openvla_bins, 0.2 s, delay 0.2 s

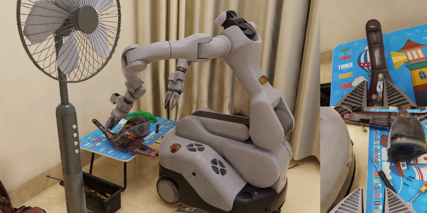R 54 3 2124, -31 92 -23, -86 -18 48, 34. L -292 124 1940, -51 66 55, 64 -15 76, 25. Camera 875, 0 -94 -34

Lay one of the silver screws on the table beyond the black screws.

128 128 128 128 128 128 76 124 128 133 132 126 123 18
